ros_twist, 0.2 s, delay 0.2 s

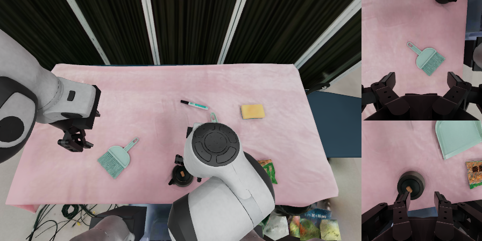R 256 -59 196, 1 0 -100, -12 -99 0, 41. L 331 248 309, -1 -3 -100, -100 -2 1, 85. Camera 190 -10 757, 37 1 -93, 4 -100 0

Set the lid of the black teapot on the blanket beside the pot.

right_twist: {linear: {x: -0.007, y: 0.018, z: -0.077}, angular: {x: -0.01, y: 0.00, z: 0.69}}
right_gripper: {position: 0.041}
left_twist: {linear: {x: 0.000, y: 0.000, z: 0.000}, angular: {x: 0.00, y: 0.00, z: 0.00}}
left_gripper: {position: 0.085}
